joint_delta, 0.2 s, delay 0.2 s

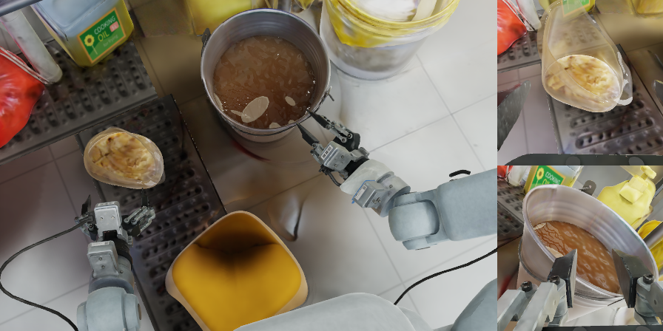R joints 3 31 -104 107 33 16 54, 461 -182 284, 88 38 -29, 48 -69 54, 33. L joints 91 -76 -29 -116 -9 29 2, 433 214 245, 83 -11 -55, -14 -99 -1, 101. Camera 107 37 1437, 25 -7 -97, -28 -96 0

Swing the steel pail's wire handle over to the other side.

R428537499427350425608501
